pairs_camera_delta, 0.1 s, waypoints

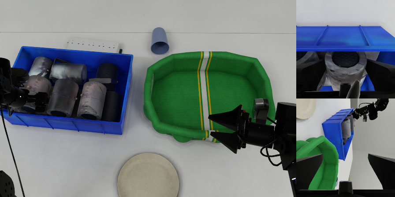R 174 75 717, -91 -15 38, -24 -57 -79, 88. L -375 20 874, 5 20 98, -99 -9 7, 76. Camera 862, -1 -50 -86

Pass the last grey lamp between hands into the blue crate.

R: position x=+0 y=+0 z=+1 rotation rx=+0.0 ry=+0.1 rz=+0.2 | L: position x=+0 y=+0 z=+0 rotation rx=+0.3 ry=-0.2 rz=-0.2 grip=-35
